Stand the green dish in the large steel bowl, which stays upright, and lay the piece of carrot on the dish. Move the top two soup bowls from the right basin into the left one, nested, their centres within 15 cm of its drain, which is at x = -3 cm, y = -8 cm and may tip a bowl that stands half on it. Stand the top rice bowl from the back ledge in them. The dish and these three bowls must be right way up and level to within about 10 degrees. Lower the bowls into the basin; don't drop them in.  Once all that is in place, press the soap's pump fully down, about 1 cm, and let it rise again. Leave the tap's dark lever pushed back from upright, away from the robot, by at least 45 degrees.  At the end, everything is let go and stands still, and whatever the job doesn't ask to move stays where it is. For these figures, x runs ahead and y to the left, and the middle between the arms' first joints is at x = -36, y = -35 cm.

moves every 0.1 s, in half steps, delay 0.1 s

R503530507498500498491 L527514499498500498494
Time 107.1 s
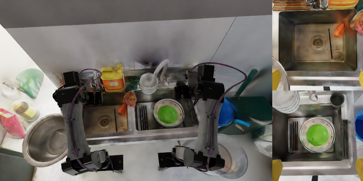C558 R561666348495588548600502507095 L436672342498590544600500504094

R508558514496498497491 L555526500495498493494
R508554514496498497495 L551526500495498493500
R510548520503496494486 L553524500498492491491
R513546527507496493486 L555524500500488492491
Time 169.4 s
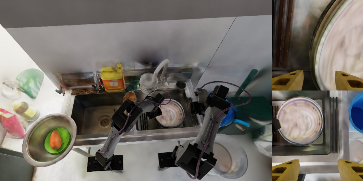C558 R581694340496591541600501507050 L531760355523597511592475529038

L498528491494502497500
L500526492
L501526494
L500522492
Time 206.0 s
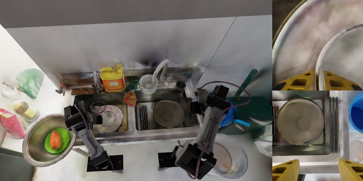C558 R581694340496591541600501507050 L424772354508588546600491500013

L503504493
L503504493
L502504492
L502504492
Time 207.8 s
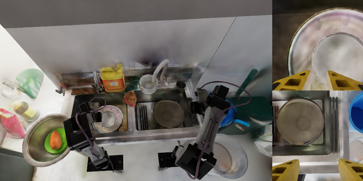C558 R581694340496591541600501507050 L428749352504587549600496499018

L574392488500498512500
L565392490500494510500
L557382503504494509500
L550370516509494508500
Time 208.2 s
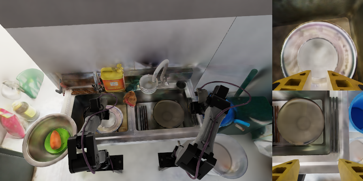C558 R581694340496591541600501507050 L444732352502586552600502492018

L545364523513496505500
L544364527514496503500
L541364530515498499500
L540362534517500497500
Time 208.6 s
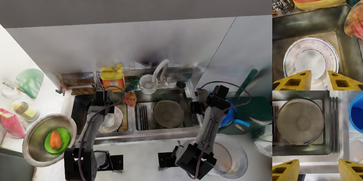C558 R581694340496591541600501507050 L455709357503581558599504490018

L538362544517502495500
L539366550518504493500
L538380566515504495500
L536388578513504494500
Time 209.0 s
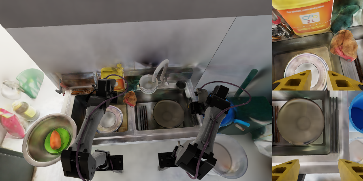C558 R581694340496591541600501507050 L461690364507575565599502487018

L527412583511504496492
L519432583509502498492
L516448578507502497495
L510460557506502499500
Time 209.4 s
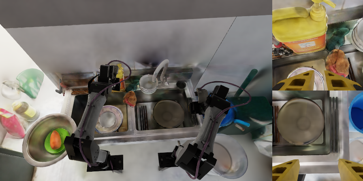C558 R581694340496591541600501507050 L466678379509573568599501486011

L506464562506502499500
L504466564506502499500
L506466574506502499500
L506472566506502499500
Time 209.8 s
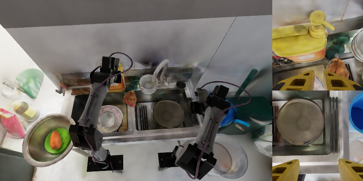C558 R581694340496591541600501507050 L467675388509572568599501486010

L502478543
L500476535504502499490
L498474532506502499490
L497472536507502497500
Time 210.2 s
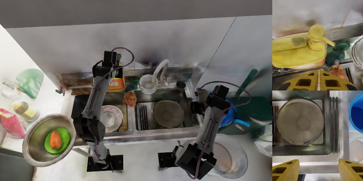C558 R581694340496591541600501507050 L468674395509573568599501486000

L496478534506502499500
L496480530
L497480528506502499500
L497480528506502499500
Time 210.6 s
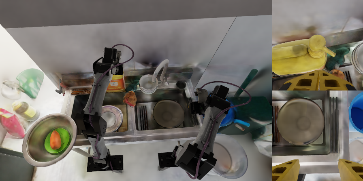C558 R581694340496591541600501507050 L469674398509573568599501486000

L497480528506502499500
L495480524506502499500
L495482517506502499500
L494482511506502499500
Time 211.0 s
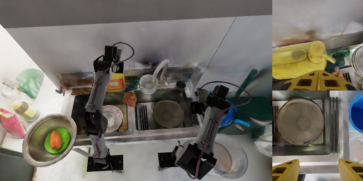C558 R581694340496591541600501507050 L469673401509573568599501486000

L494482511506502499500
L496480511506502499500
L496480511508502500500
L496484511506502501500
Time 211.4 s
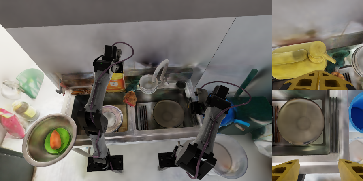C558 R581694340496591541600501507050 L468673401509573568599500486000

L498490508
L501490506
L501496504
L500500502
